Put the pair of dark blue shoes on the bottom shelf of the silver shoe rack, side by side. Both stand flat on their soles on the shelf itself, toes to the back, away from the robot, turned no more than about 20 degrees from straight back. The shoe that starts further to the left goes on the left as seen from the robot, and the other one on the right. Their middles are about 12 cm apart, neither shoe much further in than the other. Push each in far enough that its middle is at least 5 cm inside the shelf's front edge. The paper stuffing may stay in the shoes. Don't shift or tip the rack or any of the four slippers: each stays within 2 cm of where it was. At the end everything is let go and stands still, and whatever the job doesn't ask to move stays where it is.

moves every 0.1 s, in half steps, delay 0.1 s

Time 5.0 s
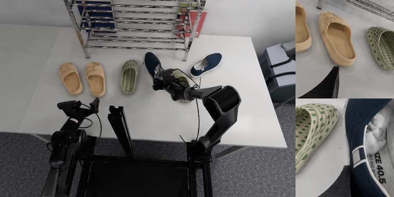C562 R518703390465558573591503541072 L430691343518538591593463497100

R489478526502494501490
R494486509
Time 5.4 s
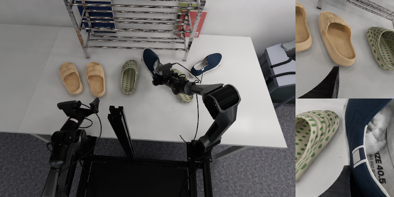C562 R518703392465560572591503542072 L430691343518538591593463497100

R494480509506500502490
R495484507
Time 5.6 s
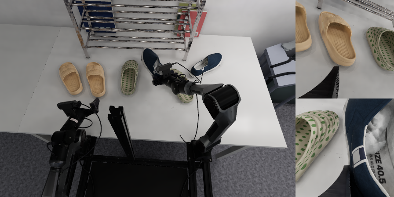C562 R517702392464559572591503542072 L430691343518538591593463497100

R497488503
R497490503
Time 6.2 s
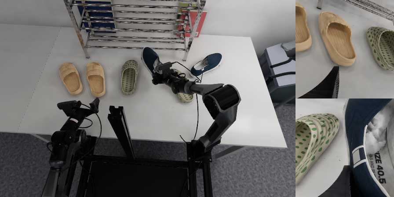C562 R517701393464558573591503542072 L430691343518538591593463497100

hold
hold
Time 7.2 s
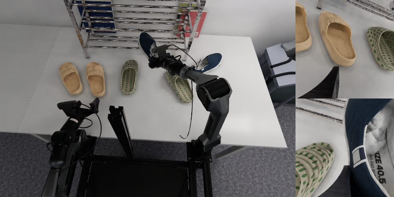C562 R511692418465558574591502541072 L430691343518538591593463497100

R492518583492528493490
R488518594494536493490
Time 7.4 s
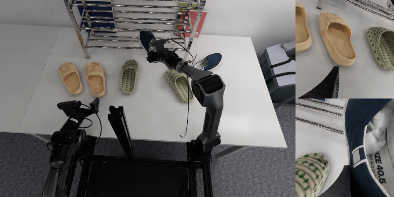C562 R511692425471559575594501535072 L430691343518538591593463497100

R483518595498540495490
R486520583500542496490
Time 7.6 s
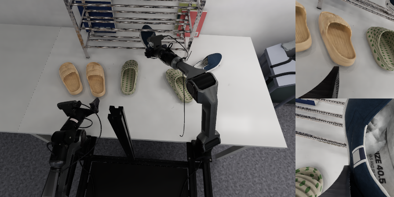C562 R508692434479559578597501525072 L430691343518538591593463497100

R495524561500538496490
R501526546499534497490
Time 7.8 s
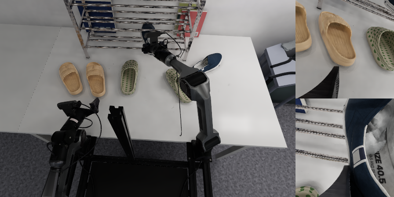C562 R506693440487559580599501515072 L430691343518538591593463497100

R505528530498526495490
R506528522498522495490
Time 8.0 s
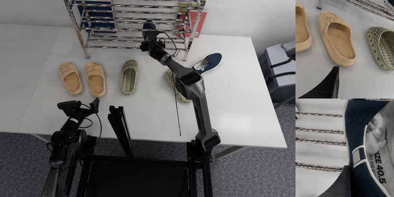C562 R505695443492558581600501509072 L430691343518538591593463497100

R507528514498516495490
R509526510498514495490
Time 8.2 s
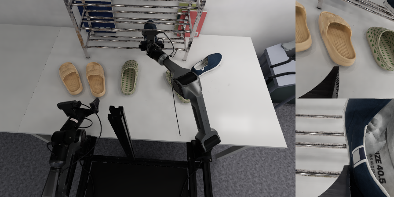C562 R505697445496559581600501504072 L430691343518538591593463497100

R511518505498510495490
R511512500499508493490
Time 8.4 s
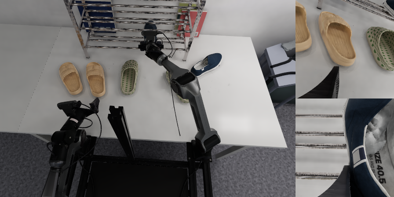C562 R505698445497559581600501503072 L430691343518538591593463497100

R511508500499506493490
R509508499498504495490
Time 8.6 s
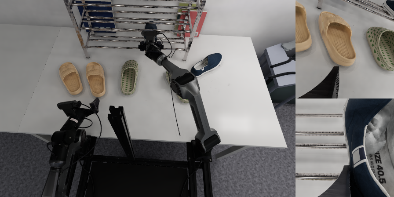C562 R505698445498559581600501502072 L430691343518538591593463497100

R509508499498504495490
R510510497498504495490
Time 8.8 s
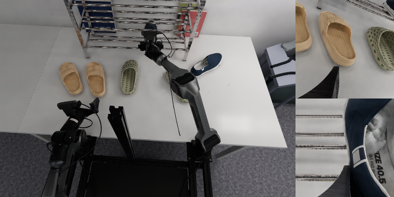C562 R505698446498559581600501502072 L430691343518538591593463497100

R510508497498504495490
R505506498
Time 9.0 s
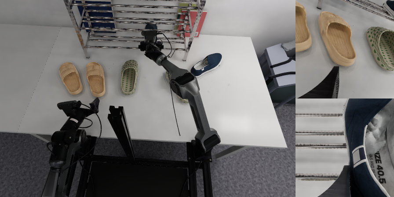C562 R506699445500559580600499501072 L430691343518538591593463497100

R503502499
hold
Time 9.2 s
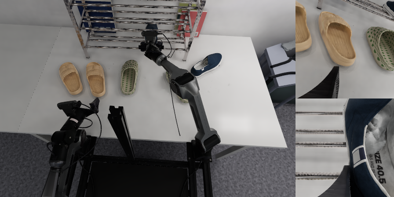C562 R506699445501560580600498501072 L430691343518538591593463497100

hold
hold
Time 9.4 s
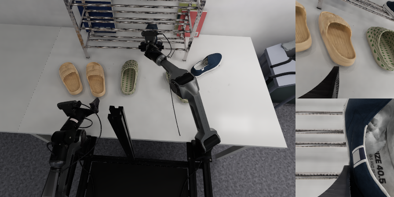C562 R506699445501560580600498500072 L430691343518538591593463497100

hold
R500500500502500501516
R500500500502500501516
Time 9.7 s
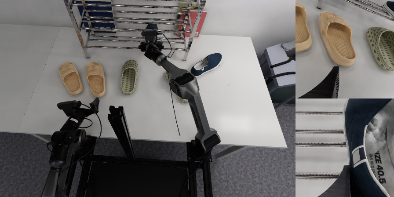C562 R506699445501559581600498500079 L430691343518538591593463497100

R500500500500500500514
R499504497
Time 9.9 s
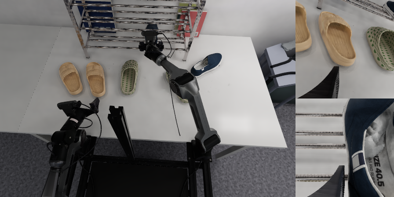C562 R506698446501558581600498500086 L430691343518538591593463497100

R499506497
R499506497
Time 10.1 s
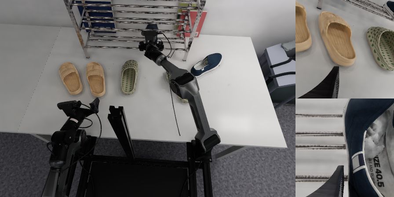C562 R506698446501558581600498500087 L430691343518538591593463497100

R499506497
R501504498
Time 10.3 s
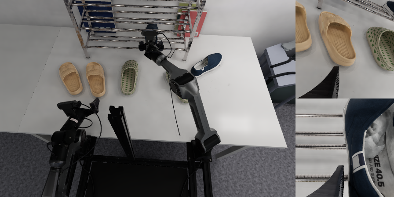C562 R506698445501559581600498500087 L430691343518538591593463497100

hold
hold
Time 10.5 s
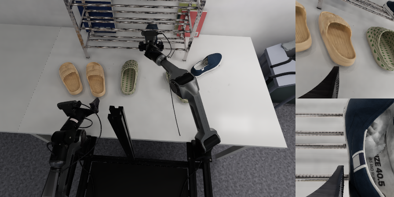C562 R506699445501559581600498500087 L430691343518538591593463497100

hold
R503484476497502501500
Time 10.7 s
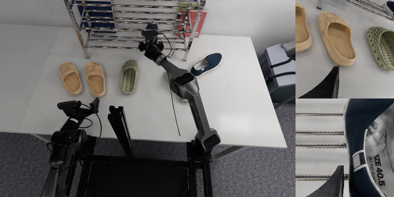C562 R506699445501559581600498500087 L430691343518538591593463497100

R505466450497506503500
R532456410494518504500
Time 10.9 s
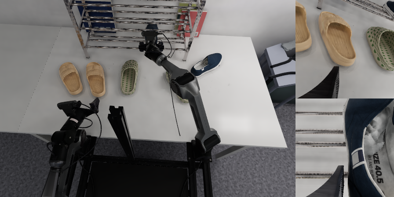C562 R507697442501560580600499500087 L430692343518538591593463497100

R561456382494528504500
R609478387493542501500
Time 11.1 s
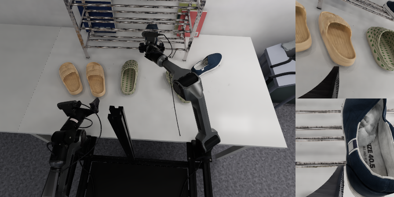C562 R509693433503562579600501495087 L430692343518538591593463497100

R642496405493554501500
R664516426492562499500
